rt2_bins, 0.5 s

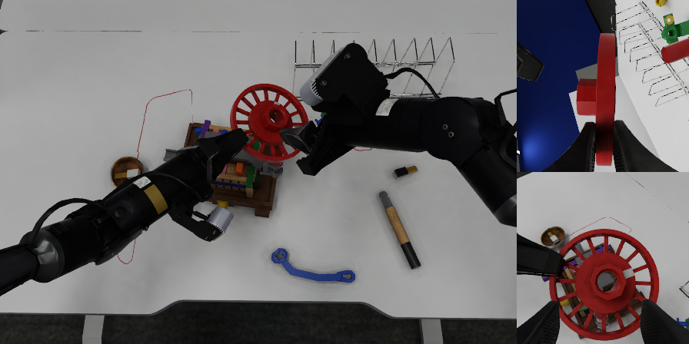R 327 -60 292, 42 62 -66, 80 -59 -5, 57. L 320 31 238, 67 -72 -17, 12 33 -94, 12. Camera -7 -10 853, 42 1 -91, 2 -100 -1

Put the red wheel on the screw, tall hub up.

0 128 128 128 128 128 128 110 128 128 128 128 127 128 255
